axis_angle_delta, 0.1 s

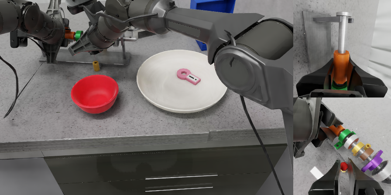R 442 88 81, 53 46 -71, 65 -76 0, 14. L 504 167 71, 71 -12 -70, 69 -11 72, 24. Camera -133 -34 480, 69 -1 -72, -4 -100 -2

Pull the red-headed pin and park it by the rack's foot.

right position: 0.1 -0.1 -1.1; rotation: 0.53 -0.68 -0.50 0.2; gripper: 0.0
left position: 0.0 0.0 0.0; rotation: -0.83 -0.28 0.49 0.1; gripper: 0.0
